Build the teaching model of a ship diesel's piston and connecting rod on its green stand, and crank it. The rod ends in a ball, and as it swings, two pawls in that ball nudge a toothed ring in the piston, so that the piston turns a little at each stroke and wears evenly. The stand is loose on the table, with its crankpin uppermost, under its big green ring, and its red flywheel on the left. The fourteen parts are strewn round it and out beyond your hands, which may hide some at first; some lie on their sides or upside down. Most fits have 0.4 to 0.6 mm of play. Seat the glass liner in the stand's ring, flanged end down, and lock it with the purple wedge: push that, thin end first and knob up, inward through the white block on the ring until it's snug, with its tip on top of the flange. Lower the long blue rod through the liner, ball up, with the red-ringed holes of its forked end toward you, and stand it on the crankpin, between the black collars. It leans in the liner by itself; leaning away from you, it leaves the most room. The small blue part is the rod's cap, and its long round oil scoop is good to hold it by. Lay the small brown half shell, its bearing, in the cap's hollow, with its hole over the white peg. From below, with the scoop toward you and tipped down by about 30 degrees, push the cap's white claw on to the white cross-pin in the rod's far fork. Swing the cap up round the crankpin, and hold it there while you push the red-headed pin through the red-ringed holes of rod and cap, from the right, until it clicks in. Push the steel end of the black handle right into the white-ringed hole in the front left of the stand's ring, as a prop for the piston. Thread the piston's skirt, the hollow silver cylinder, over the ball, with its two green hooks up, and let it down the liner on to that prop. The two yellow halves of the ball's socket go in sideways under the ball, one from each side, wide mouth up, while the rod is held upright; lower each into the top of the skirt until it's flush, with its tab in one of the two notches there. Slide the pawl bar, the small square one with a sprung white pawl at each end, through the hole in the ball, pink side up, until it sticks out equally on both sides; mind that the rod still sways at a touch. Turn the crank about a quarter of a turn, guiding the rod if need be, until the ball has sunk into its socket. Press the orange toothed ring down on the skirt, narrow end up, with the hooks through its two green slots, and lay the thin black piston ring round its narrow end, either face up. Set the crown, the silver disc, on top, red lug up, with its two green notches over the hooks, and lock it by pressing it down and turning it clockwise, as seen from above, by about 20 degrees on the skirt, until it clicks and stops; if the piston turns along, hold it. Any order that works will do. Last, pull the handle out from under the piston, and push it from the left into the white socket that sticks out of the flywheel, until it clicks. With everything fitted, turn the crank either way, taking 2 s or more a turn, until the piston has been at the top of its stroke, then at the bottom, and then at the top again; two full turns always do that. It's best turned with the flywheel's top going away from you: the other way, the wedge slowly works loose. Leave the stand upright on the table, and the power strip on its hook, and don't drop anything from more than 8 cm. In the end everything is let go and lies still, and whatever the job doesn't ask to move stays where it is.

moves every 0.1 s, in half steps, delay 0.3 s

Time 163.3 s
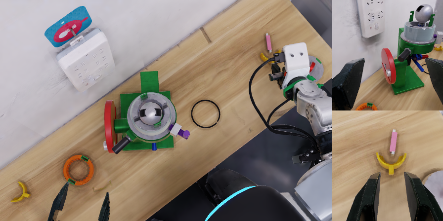C578 R568748331486568572598501518024e585704258 L463702257527503596596500473070e469673179

R496534512500502500500
R500546514
R502550511498504499500
R503540509
R501532506
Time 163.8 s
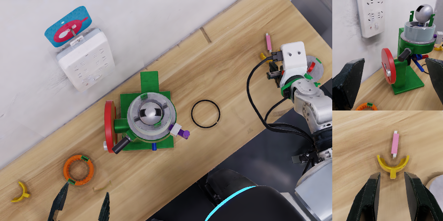C578 R567751333486568572598501518024e584705259 L463702257527503596596500473070e469673179

R502520501
R501512498
R499506497498500499476
R498504499498500499476
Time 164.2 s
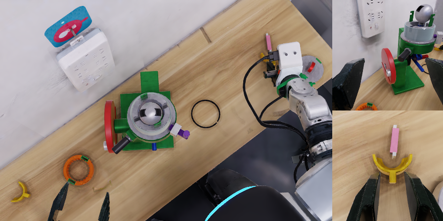C578 R567757335488568572599501516024e581706262 L463702257527503596596500473070e469673179

R498504499498500499489
R498504499498498499494
R499504497498498499494
R501502498498500499494
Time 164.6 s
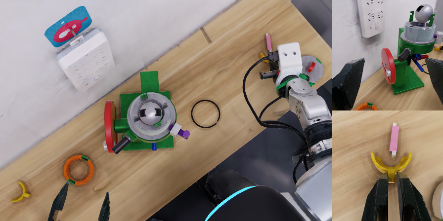C578 R567757335488568572599501516007e581706262 L463702257527503596596500473070e469673179

R502482497
R499462497
R498444499
R497436505
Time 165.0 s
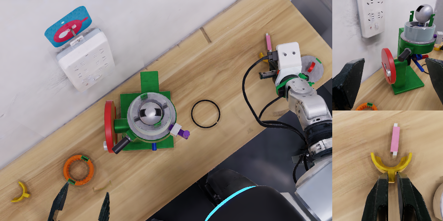C578 R567757335488568572599500517007e581706262 L463702257527503596596500473070e469673179

R498456503
R499476502
R501490503
R502492504
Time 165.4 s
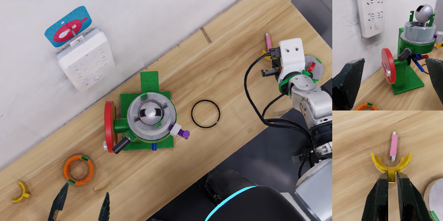C578 R567750334488569571599500517007e583705261 L463702257527503596596500473070e469673179

R502492504
R501494503
R501494503
R502496501
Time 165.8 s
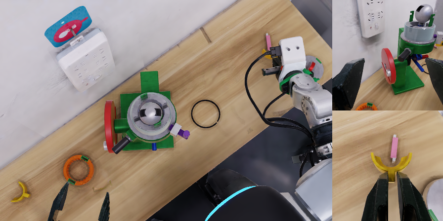C578 R567749334488569571599500517007e583705261 L463702257527503596596500473070e469673179

hold
hold
hold
hold
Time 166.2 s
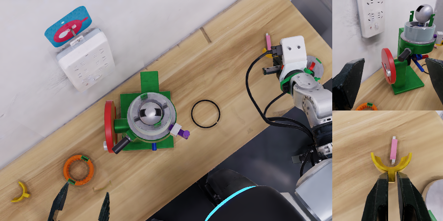C578 R567748335488569571599500516007e584704261 L463702257527503596596500473070e469673179

R481482489502482501494
R462466478500466500494
R446456470500454500494
R438456467497452501494
R440456464497452501494
R442456465497452501494
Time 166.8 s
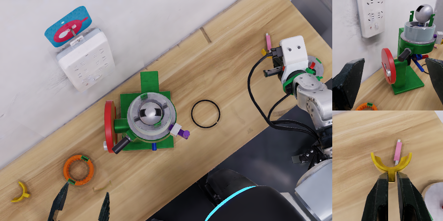C578 R565744333480568571596499527007e587702261 L463702257527503596596500473070e469673179

R444458461496454502494
R445456464496454502494
R446456462496454499494
R449456465497454501494
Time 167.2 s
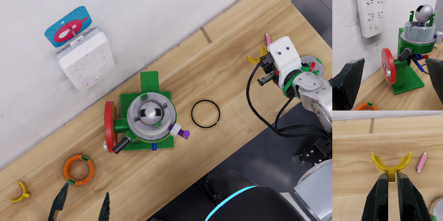C578 R555735328461568562584499554007e592697262 L463702257527503596596500473070e469673179

R450458463497454501494
R451454466497454501494
R449452468497454501494
R449454468497456501494
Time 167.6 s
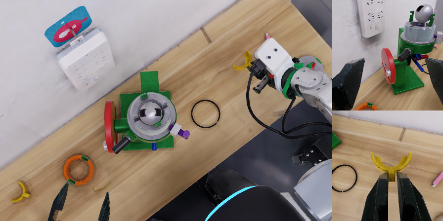C578 R547728323447569550568499574007e596692266 L463702257527503596596500473070e469673179

R452456467496456502494
R454454468497456501494
R454454471499456502494
R453452470499456502494
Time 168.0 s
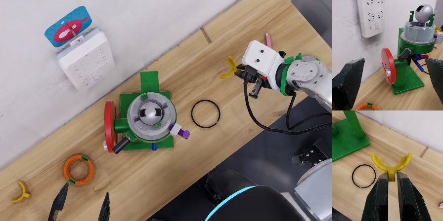C578 R537718316434569530540499592007e597685274 L463702257527503596596500473070e469673179

R454454468497456501494
R454454471497458501494
R458456473496458499494
R458458473496458499494
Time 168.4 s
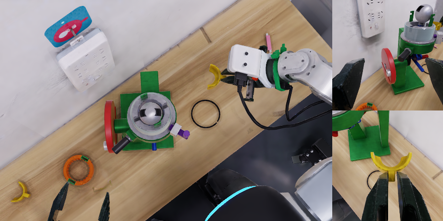C578 R529709311428569510512499599007e595679281 L463702257527503596596500473070e469673179

R459458474496458499494
R460460477497460498494
R464472485499468497494
R471484490499476497494
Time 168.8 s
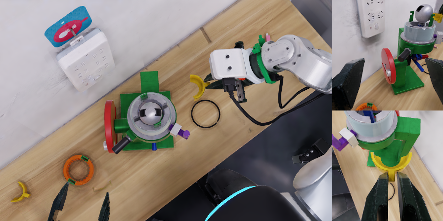C578 R519700304428568487482499598007e589673289 L463702257527503596596500473070e469673179

R477492494499484497494
R478490500500490500494
R485490504
R487496508500500500494
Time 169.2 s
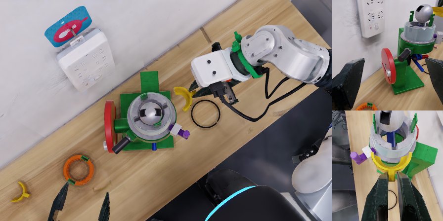C578 R513695299433568471460500592007e582671295 L463702257527503596596500473070e469673179

R486500510
R484502509
R484504509
R482502509503504502494
